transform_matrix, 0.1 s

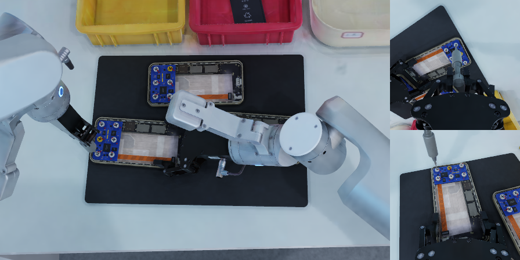R 412 120 24, 17 83 -54, 98 -20 1, 63. L 395 238 116, 1 -1 -100, 51 86 0, 15. Camera 154 -1 861, 32 9 -94, 4 -100 -8
right matrix: 0.101 0.980 0.172 0.412 0.528 -0.200 0.826 0.120 0.843 0.007 -0.537 0.024; gripper: 0.063
left matrix: -0.858 0.514 0.008 0.395 0.513 0.858 -0.008 0.238 -0.011 -0.002 -1.000 0.116; gripper: 0.015

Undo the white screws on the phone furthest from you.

right matrix: 0.105 0.979 0.173 0.412 0.532 -0.202 0.823 0.120 0.840 0.006 -0.542 0.021; gripper: 0.062
left matrix: -0.931 0.365 -0.001 0.393 0.365 0.931 0.001 0.240 0.001 0.001 -1.000 0.114; gripper: 0.000
